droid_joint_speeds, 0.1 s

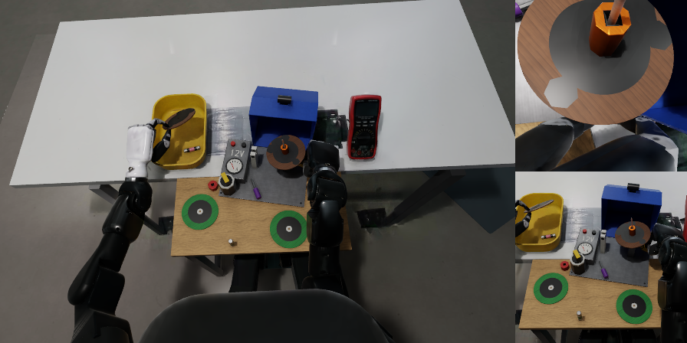R joints -42 11 -15 2 -101 11 55, 532 -114 57, 25 29 -92, 95 -24 19, 0, tips -6 97 165, -5 127 173, -16 96 119, -34 97 119, -51 98 109. L joints -45 35 -34 41 22 -10 35, 629 256 113, 75 -53 -40, 59 24 77, 2, tips -13 102 167, -14 135 174, 1 103 121, 22 107 121, 38 109 117. Camera 154 -11 853, 40 3 -91, -2 -100 -5

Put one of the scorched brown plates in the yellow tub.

[0.00, 0.00, 0.00, 0.00, 0.00, 0.00, 0.00, 1.00, 0.000, 0.000, 0.000, 0.000, 0.000, 0.000, 0.000, 0.000, 0.000, 0.000, 0.000, 0.000, 0.000, 0.000, 0.000, -0.07, 0.08, -0.23, -0.18, 0.39, 0.54, -0.18, 1.00, 0.000, 0.000, 0.000, 0.000, 0.000, 0.000, 0.000, 0.000, 0.000, 0.000, 0.000, 0.000, 0.000, 0.000, 0.000]
